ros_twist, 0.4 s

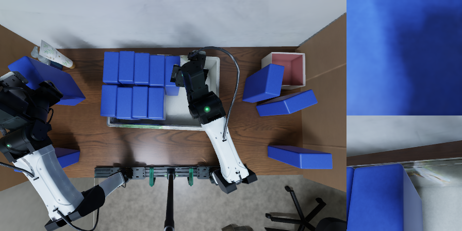R 511 -68 311, 75 11 -65, -4 -98 -22, 88. L 418 458 368, 67 45 -59, 54 -84 -2, 67. Camera 289 -12 867, 6 0 -100, -1 -100 0

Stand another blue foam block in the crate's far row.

right_twist: {linear: {x: -0.008, y: -0.133, z: 0.011}, angular: {x: -0.07, y: 0.09, z: -0.03}}
right_gripper: {position: 0.093}
left_twist: {linear: {x: -0.026, y: -0.092, z: 0.091}, angular: {x: 0.08, y: -0.13, z: -0.08}}
left_gripper: {position: 0.055}
